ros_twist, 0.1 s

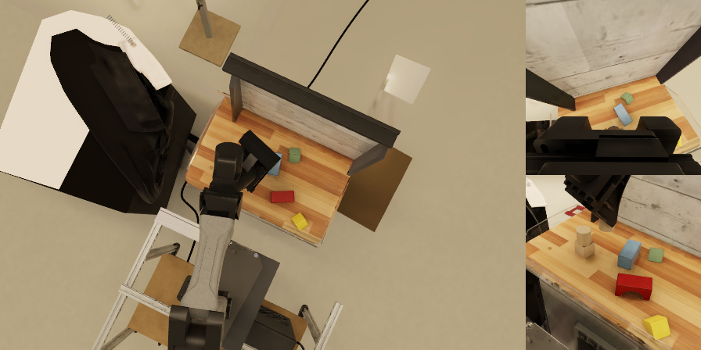R 356 60 99, 66 -21 -72, -30 -96 0, 25. Camera 243 -15 1251, 9 4 -100, 43 -90 0

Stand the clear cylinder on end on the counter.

twist: {linear: {x: 0.053, y: -0.247, z: -0.036}, angular: {x: -0.04, y: 0.06, z: -0.01}}
gripper: {position: 0.000}
